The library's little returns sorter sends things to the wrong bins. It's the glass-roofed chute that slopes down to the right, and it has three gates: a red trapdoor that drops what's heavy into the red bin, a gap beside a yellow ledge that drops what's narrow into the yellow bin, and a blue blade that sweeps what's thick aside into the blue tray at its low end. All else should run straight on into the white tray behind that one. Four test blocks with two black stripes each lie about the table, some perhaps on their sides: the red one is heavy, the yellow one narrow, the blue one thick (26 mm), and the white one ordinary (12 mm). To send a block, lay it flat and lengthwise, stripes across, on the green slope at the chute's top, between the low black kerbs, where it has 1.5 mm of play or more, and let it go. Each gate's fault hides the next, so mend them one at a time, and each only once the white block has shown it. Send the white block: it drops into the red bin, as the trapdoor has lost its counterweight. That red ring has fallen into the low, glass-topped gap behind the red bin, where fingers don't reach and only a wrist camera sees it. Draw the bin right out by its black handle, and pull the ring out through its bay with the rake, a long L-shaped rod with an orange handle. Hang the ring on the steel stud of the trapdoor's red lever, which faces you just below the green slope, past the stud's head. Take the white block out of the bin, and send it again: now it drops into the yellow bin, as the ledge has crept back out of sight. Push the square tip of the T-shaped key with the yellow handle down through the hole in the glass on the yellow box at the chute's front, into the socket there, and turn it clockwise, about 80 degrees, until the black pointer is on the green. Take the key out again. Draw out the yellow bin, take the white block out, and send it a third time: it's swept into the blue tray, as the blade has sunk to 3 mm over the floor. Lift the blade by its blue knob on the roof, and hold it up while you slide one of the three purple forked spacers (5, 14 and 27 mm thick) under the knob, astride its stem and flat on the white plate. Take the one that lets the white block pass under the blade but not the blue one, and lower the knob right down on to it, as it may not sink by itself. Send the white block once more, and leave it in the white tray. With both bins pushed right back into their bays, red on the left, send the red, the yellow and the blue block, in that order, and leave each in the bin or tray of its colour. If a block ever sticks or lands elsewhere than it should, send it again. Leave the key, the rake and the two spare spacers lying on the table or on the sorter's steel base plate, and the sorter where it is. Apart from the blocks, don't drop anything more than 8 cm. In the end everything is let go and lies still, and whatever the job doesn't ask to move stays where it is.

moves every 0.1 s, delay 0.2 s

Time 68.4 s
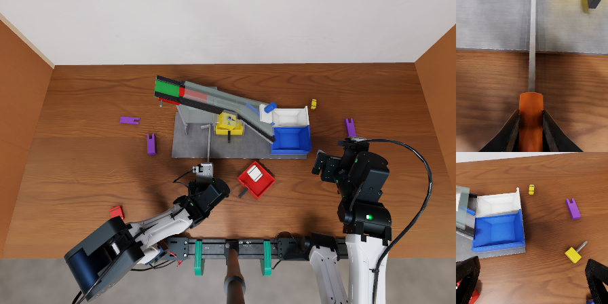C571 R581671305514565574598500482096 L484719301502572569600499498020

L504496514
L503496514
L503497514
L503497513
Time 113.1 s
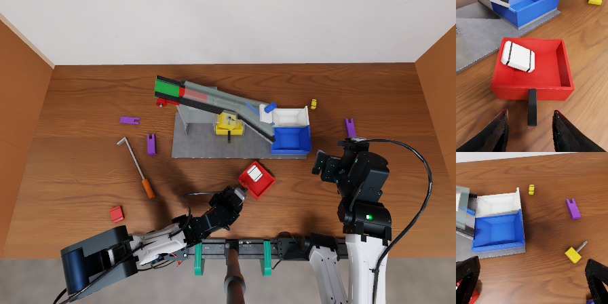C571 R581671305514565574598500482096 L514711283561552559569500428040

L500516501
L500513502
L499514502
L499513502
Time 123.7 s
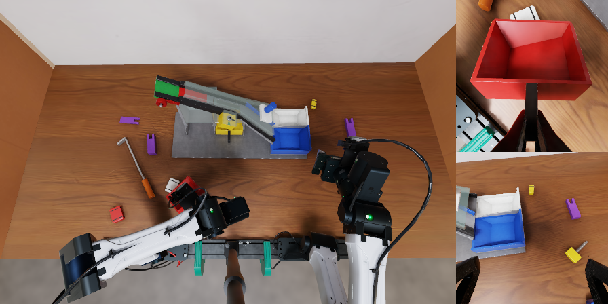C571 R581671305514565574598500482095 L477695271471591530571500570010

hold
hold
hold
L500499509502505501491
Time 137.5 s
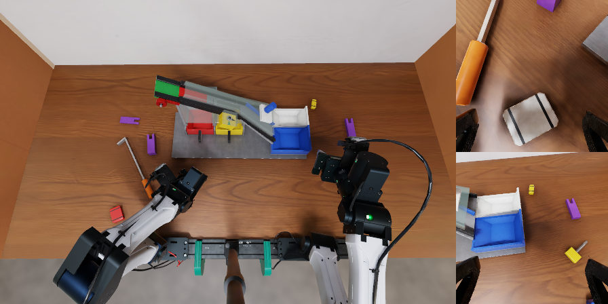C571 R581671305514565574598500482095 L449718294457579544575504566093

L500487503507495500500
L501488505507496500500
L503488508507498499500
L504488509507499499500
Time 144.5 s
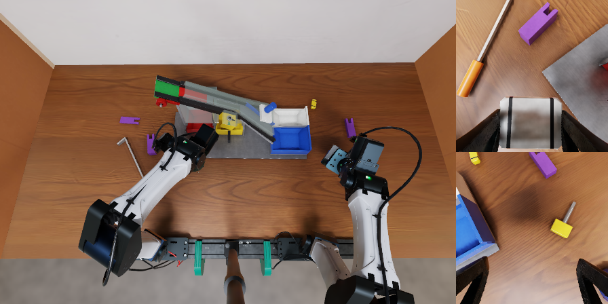C571 R595693308525584548584506445078 L457697310452583528563510577052

R515514501496512502500 L506465517501511501490
R516512502496512502500 L505466515500511502490
R519511504496514502500 L504463515499512503490
R523515506495516503500 L505455520500514502490
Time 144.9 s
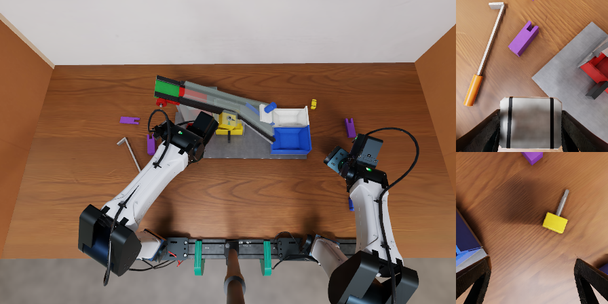C571 R599700307526588539577506436075 L459686315455583532571512569052

R518508505498512501500 L504467516501511502490
R519508506498512501500 L504468515500511503490
R520510506497513501500 L503465515499512504490
R523516507495515503500 L503456520500514504490
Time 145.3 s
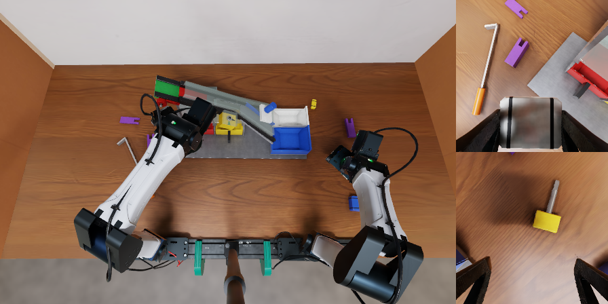C571 R603706308526592530569504427075 L460675320457583536578514560052

R518510505497512501500 L502466514501511502490
R518508505498512501500 L502468515500512504490
R518509505497512501500 L502466517499514505490
R520513505496513501500 L502461522500515505490
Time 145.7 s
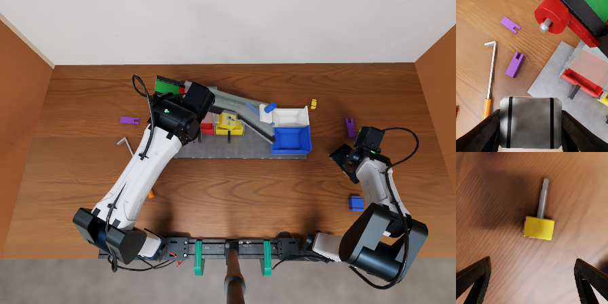C571 R607712309525594522560502420075 L460665325458582539584518551052

R515509502497509500500 L500461526500518507490
R510502501499506499500 L500464529500520509490
R508497501500504499500 L500473523499517508490
R508497502500503498500 L498483526498518510490
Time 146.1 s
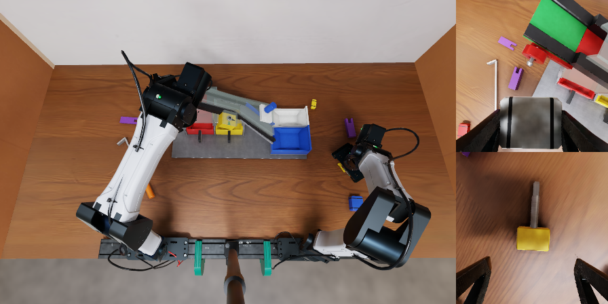C571 R610716310524596516553501415075 L461655331460581544589522541052

R508497501500503498500 L497489533499520511490
R507498501500503498500 L496499539499521512490
R506498501 L496506535498520512490
R504499500 L497510527498517511490
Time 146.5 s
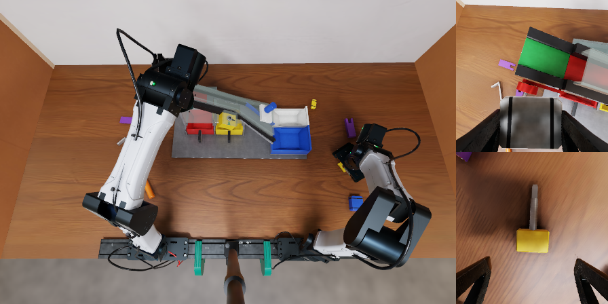C571 R611715310525595516552501414075 L460650343462577551592531523052

L498511515496513509490
L499513511496510507490
L500511511498508505490
L500511511498507504490
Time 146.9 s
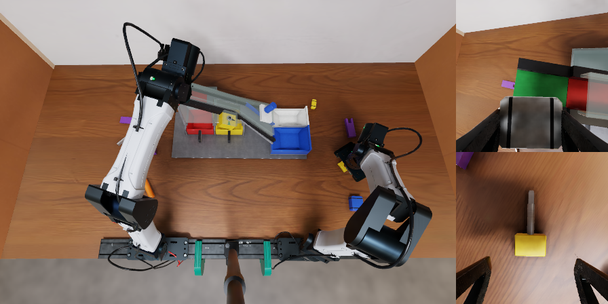C571 R612715310527595516550500413075 L458653352463573557591540509052

L500511508498506504490
L501510507498505503490
L501509506499504503490
L501507507499504502490
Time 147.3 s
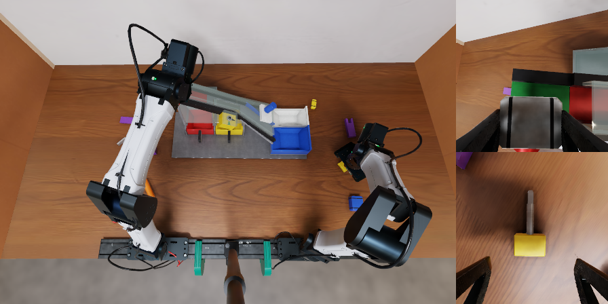C571 R612715310527595515550500413075 L458656356463572559590544503052

L500507506499503502490
L500507506499503502490
L501505504
L502504502
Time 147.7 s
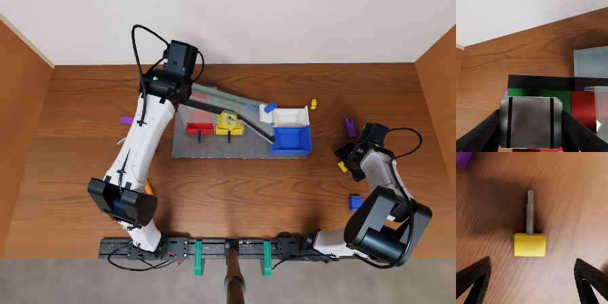C571 R612715310527595515550500413075 L457658358463572559589546500052

L502502501
L502502500
L502502500
L502501500
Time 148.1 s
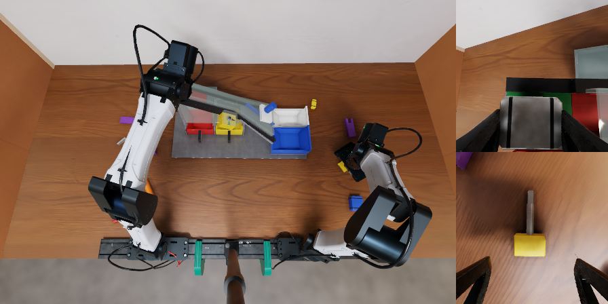C571 R612715310527595515550500413075 L457659359463572559588548498052

L502500500
L502499500
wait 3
L499502501501500501490
L498505502502500502490
L497504500
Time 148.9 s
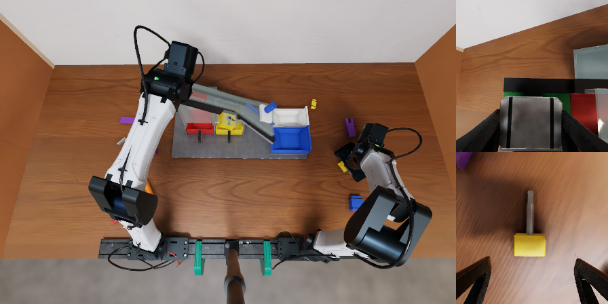C571 R612715310527595515550500413075 L457659359463572559588547498052

L495501498501500503490
L494497498503500503490
L493496497503499503490
L491496497502499503490
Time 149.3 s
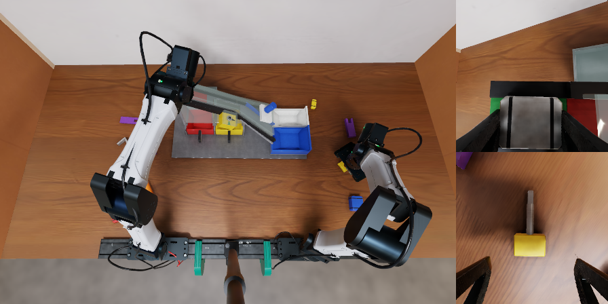C571 R612715310527595515550500413075 L458664360463571560588548497052

L490498497501498503490
L491498497501498503490
L491498497501498502490
L491498497500498502490
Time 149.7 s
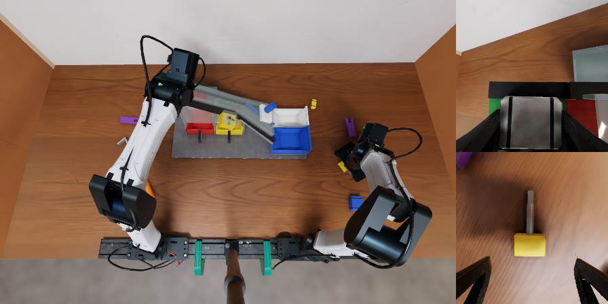C571 R612715310527595515550500413075 L458664360464570561587548497052

L491497497500498502490
L491497497500498502490
L491498497500498502490
L491497497500497502490
L492497498501497502490
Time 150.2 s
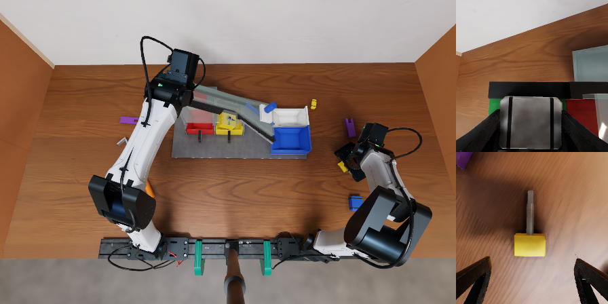C571 R612715310527595515550500413075 L457664360464570562587549497052

L493497499
L493497499
L494497499
L495498499
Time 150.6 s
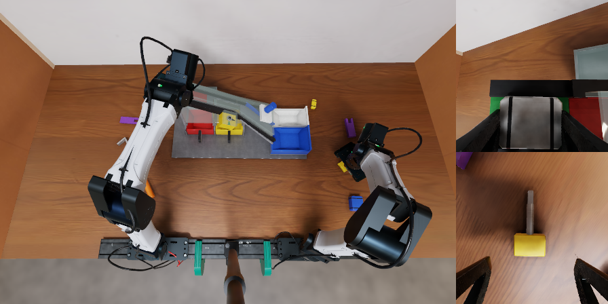C571 R612715310527595515550500413075 L457664360463570561587549497052

L497499499
hold
hold
hold
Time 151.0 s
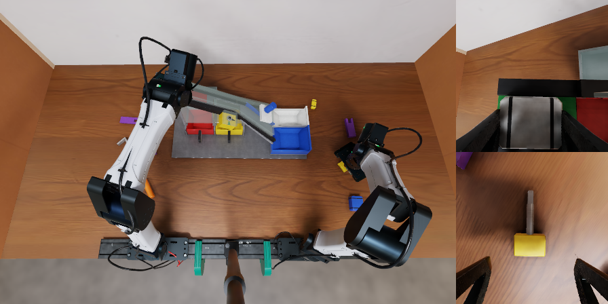C571 R612715310527595515550500413075 L456663360461569562587550499052

hold
L500501500499501500514
L500501500499501500508
L500500500499501500506
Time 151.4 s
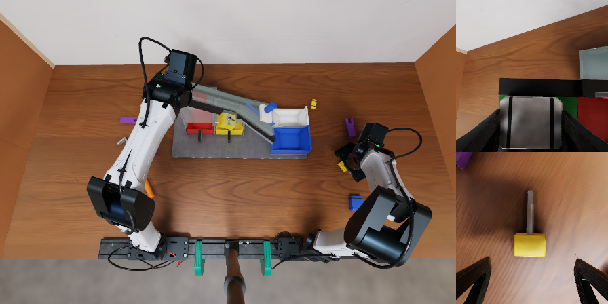C571 R612715310527595515550500413075 L455663360461568562586550499052

L505501500
L505501501
L505500501
L505501501
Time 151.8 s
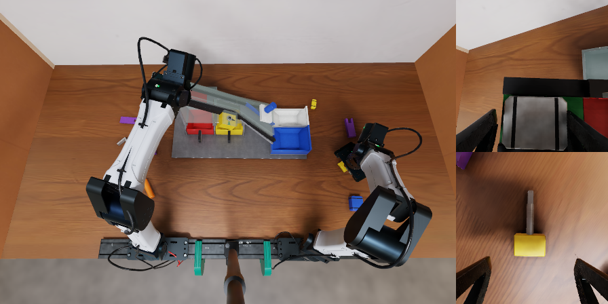C571 R612715310527595515550500413075 L454663360460568561586551500060

L507495500
L510490499
L513484499
L517479501503501498500
L516484504504501498500
L516490506504501497500
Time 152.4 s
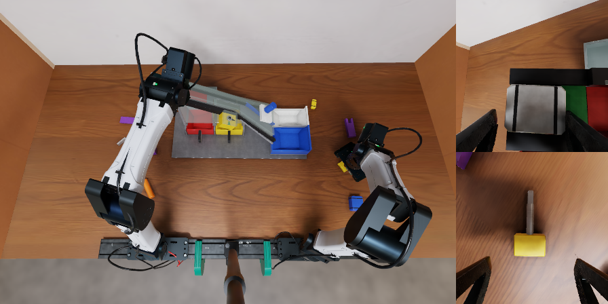C571 R612715310527595515550500413075 L453661357459570558585552498060

L515496506503501498500
L515497506503501497500
L515498506503501497500
L515498505503502497500
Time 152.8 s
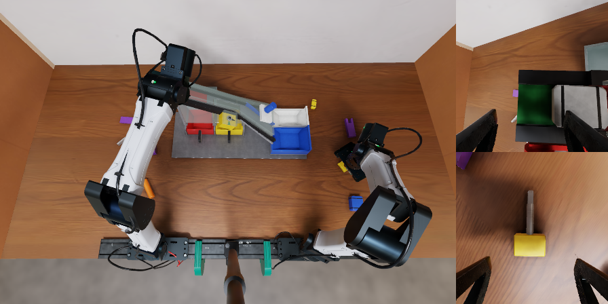C571 R612715310527595515550500413075 L454658357458569559585552499060

L512499504502502498500
L507499504
L504499503
L503499502
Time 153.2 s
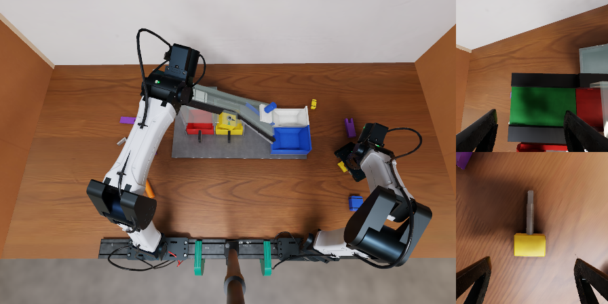C571 R612715310527595515550500413075 L457658357460569560586551499060

L502500501
hold
hold
hold
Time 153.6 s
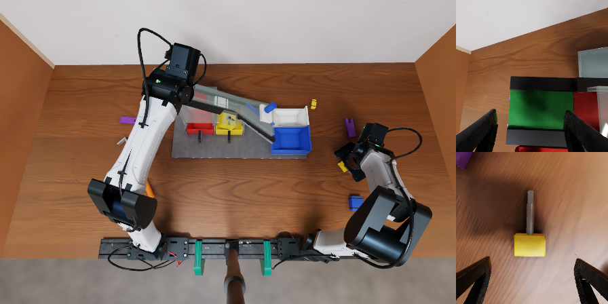C571 R612715310527595515550500413075 L457658358460568561586551500060

hold
hold
hold
hold
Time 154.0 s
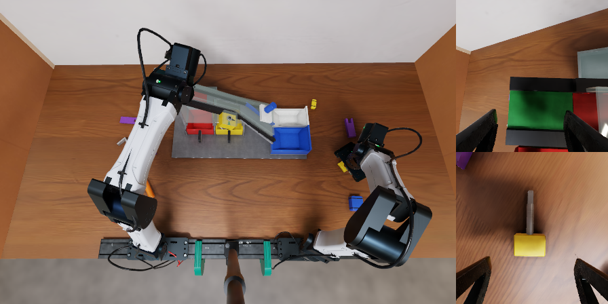C571 R612715310527595515550500413075 L457658358460569561586550499060

hold
hold
R501508503
R502515504
R502516504
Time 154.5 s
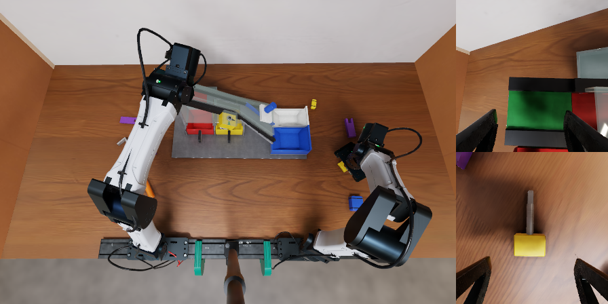C571 R612715310527595515550500413075 L457658358461569561587550499060

R500516500
R500516499
R500517498
R498518495
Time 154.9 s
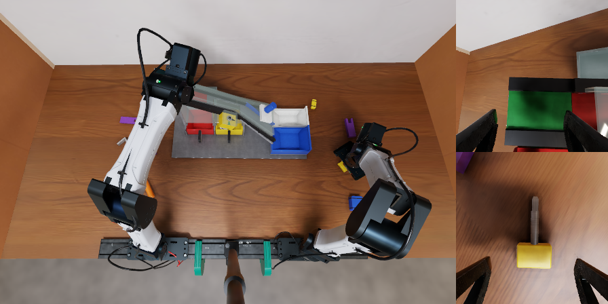C571 R614719313527595517550501413075 L457658358461569561587550499060

R497515493
R497515492
R497517491497499501500
R496519491497499502500
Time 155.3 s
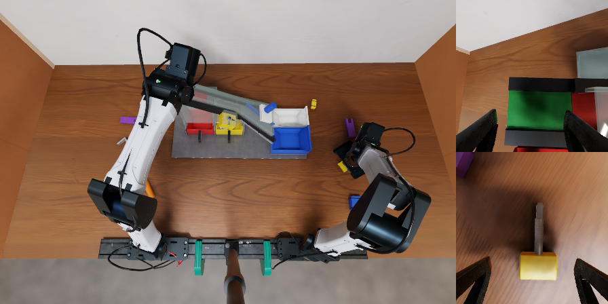C571 R615721314528594518550501413075 L457658358461569561587550499060

R496517490497499502500
R495514490497499502500
R495511490497499501500
R495510490497499501500
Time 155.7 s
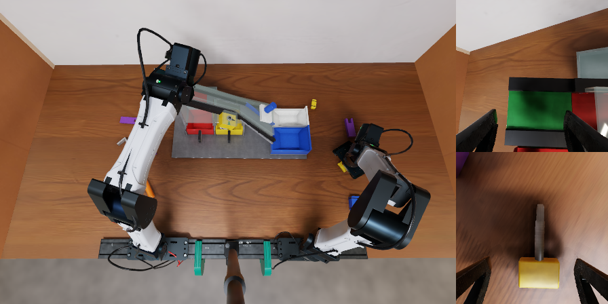C571 R615723314528594518550502413075 L457658358461569561587550499060

R495510490497499501500
R495510491497499501500
R496508493
R498504496
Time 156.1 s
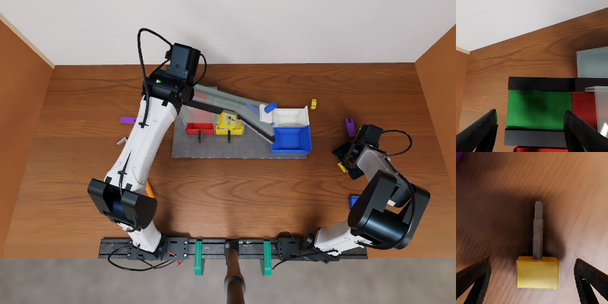C571 R615724313527595517550501413075 L457658358461569561586550499060

R499502498
hold
hold
hold
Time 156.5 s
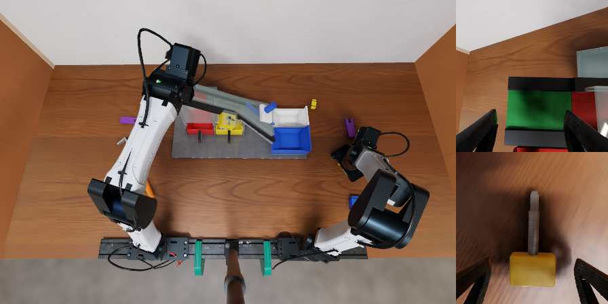C571 R614726312527595515550500414075 L457658358461569561586550499060

R500500500500500500460
R500500500500500500460
R500500500500500500460
R500500500500500500460
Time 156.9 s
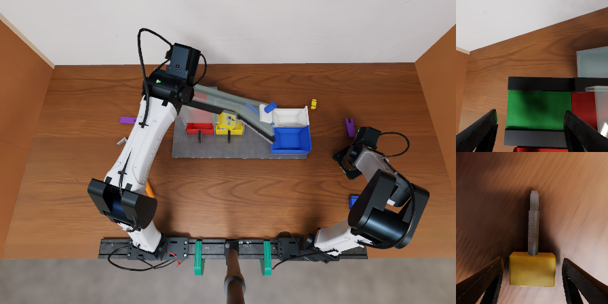C571 R614726312527595515551500414046 L457658358461569561586550499060

R500500500500500500461
R500500500500500500461
hold
hold
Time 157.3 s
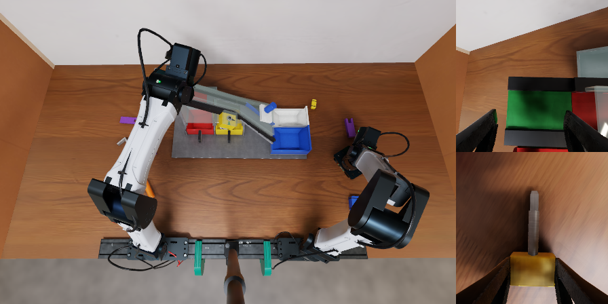C571 R614726312527595515551500414039 L457658358461569561586550499060

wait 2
R499490499 L504495486502500498500
R498481499 L508490472504501496500
R498477500 L510484468505501495500
R494475501503503499490 L512475466509500493493
R491473503505506498490 L512476463509500492493
R487472502506509498490 L513482460508500492500
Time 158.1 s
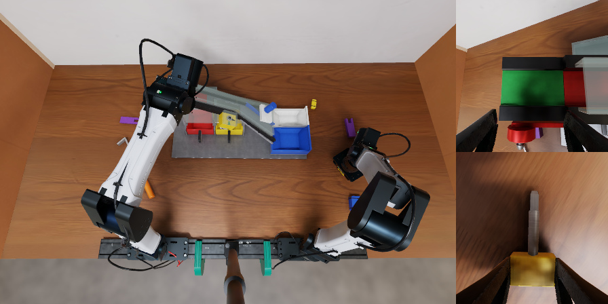C571 R612725308524596510550497414039 L459658351463569562587549497058

R489477503506507498490 L510485472507499494500
R484485495504511498490 L510487472507499493495
R476493487502514499490 L511491468507499493495
R470496482502516499490 L514490461508499493500
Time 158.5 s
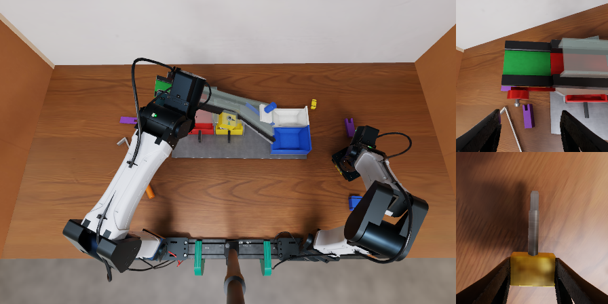C571 R608720308524596512546500411039 L464653339469567567590543498052

R480494488503514498490 L509487472508498494500
R481493488504515498490 L510493474510497493494
R477495486503517498490 L513503472510497492494
R471497483503518499490 L518507468510498491500
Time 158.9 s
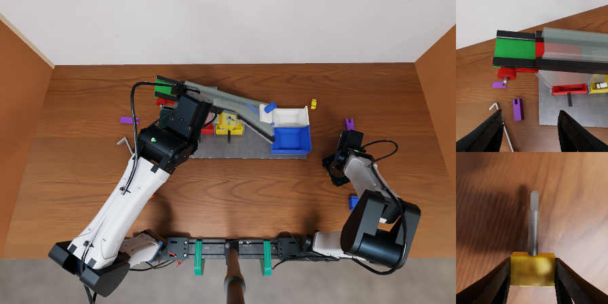C571 R599721303524597508536499407039 L469651329476565572593537497048

R477499487503517499490 L519511475511497490495
R484500490504515498490 L519517483512497489495
R488501493504513498490 L518524487510497490500
R493502495503509497490 L516529493508497492500
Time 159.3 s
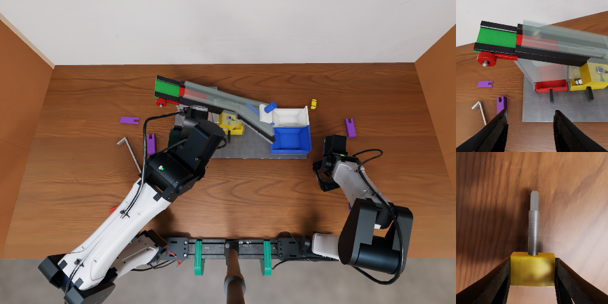C571 R591723298523597505526499403039 L476654320483561578595530497042

R498502500503507497490 L515530500508497493500
R501503502503504497490 L514532503508497494500
R500503501502503498490 L507523502505497497500
R499502499 L507527504503497498500
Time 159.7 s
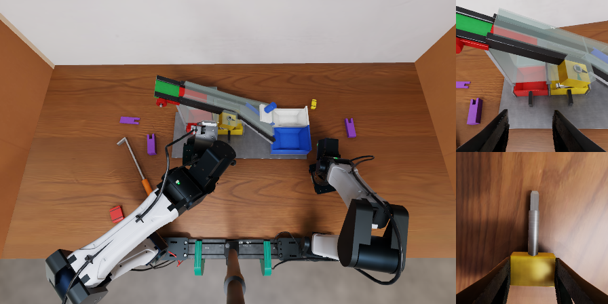C571 R587725296524597503517499401039 L485665318491554584598519498040

R498502498 L510530509505498497500
R498502497 L513538511504499498500
R498502497 L508532506
R498502497 L508531507501499501500
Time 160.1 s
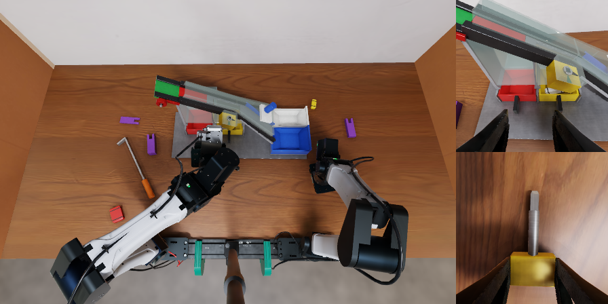C571 R588725296526596505515501401039 L489673320495548588599511500040

R498502497 L511530511504499499500
R499501498 L512539513503500499500
R499501498 L506534507
R499501498 L506533508500500502500
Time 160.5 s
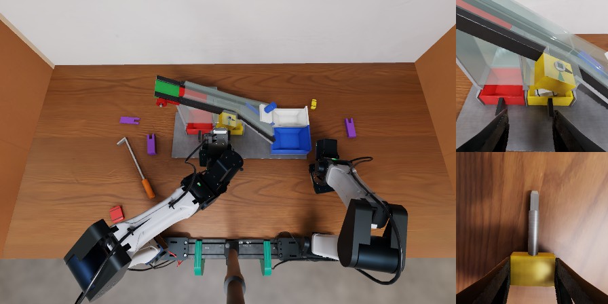C571 R588725296527596505514501401039 L495684325498543590600505500040

R499501498 L510531512502500500500
L510536513502500500500
L506535510
L504528509499500502500
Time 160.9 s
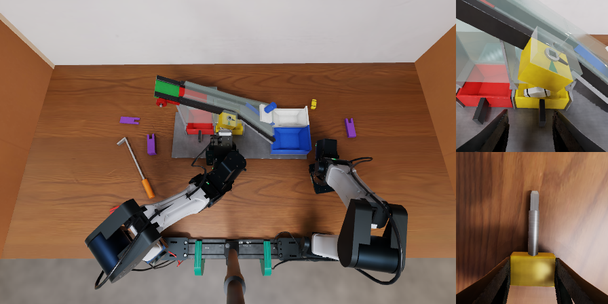C571 R588725296527596505514501401039 L499693329500539592600501499040

L504522508500500501500
L504519508
L503518506500501501500
L503515506
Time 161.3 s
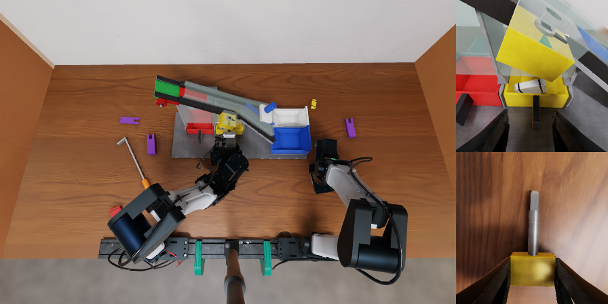C571 R588726296527596505514501401039 L502702331501538593600501499040

L502514506
L501514505
L501512506499500500500
L502510508
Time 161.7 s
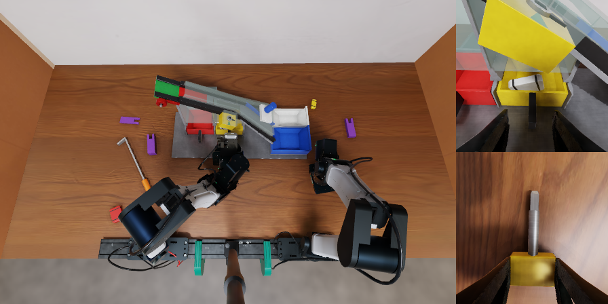C571 R588726296527596505514501401039 L503705332501537593600501498040

L502508507
L501506506
L501501507
L501500507
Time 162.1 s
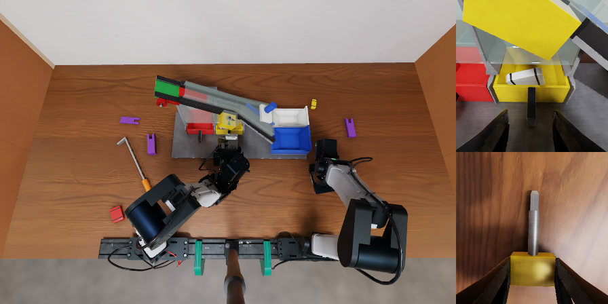C571 R588726296527596505514501401039 L504708332502538593600501498040

L501501506
L501501506
L501499506
L502498505
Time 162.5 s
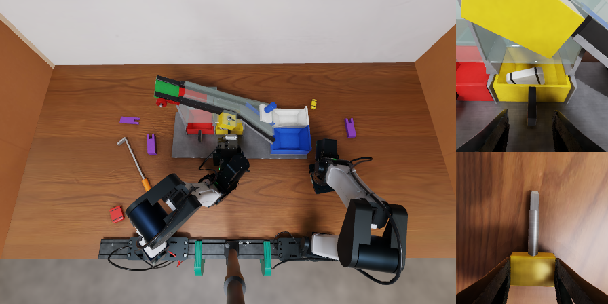C571 R588726296527596505514501401039 L503709333502538593600501498040

L502498503
hold
hold
hold
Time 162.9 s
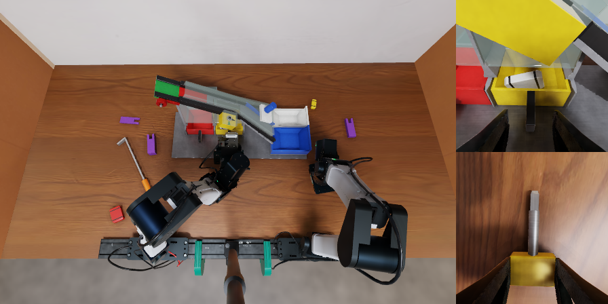C571 R588726296527596505514501401039 L504709334502538593600501498040

R500500500500500500520
R500500500500500500520
R500500500500500500518
R502495507
R502495507
